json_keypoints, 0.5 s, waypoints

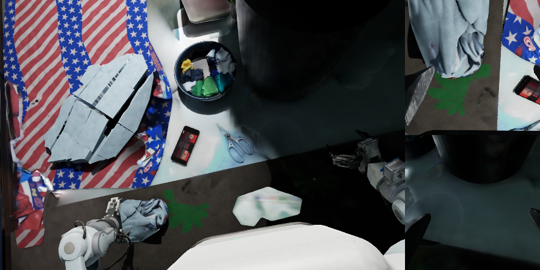R 287 -339 211, 77 19 -61, 25 -97 1, 101. L 179 401 188, 20 -2 -98, 98 -2 20, 100. Camera 160 5 1157, 24 9 -97, -18 -97 -14
{"right": {"points": [195.0, -362.5, 284.2, 271.8, -280.5, 210.3, 302.7, -397.9, 211.8]}, "left": {"points": [155.4, 403.6, 306.1, 237.6, 400.3, 200.2, 120.2, 402.6, 176.7]}}

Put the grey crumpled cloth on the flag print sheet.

{"left": {"points": [122.5, 391.2, 274.5, 199.9, 392.2, 164.9, 81.4, 381.3, 147.1]}}
